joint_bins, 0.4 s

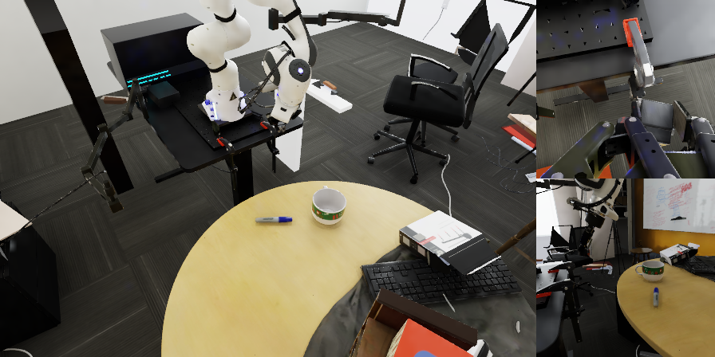R joints 2 0 5 -154 14 126 8, 272 84 201, -48 16 -86, 25 97 4, 37. Camera 1113 -566 916, -59 42 -69, 58 82 0

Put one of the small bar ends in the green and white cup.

128 142 126 150 120 137 132 2
